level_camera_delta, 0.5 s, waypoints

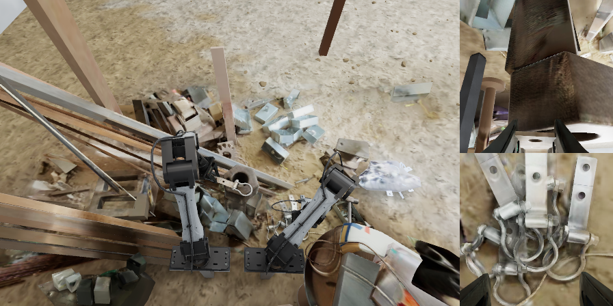R 309 1177 387, -4 97 24, 99 7 -10, 65. L -84 947 496, 52 83 -20, 38 -2 92, 26. Camera 1298, -2 83 55, 100 2 0

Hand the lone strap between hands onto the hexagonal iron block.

R504518510502502499501 L498505496499500500474
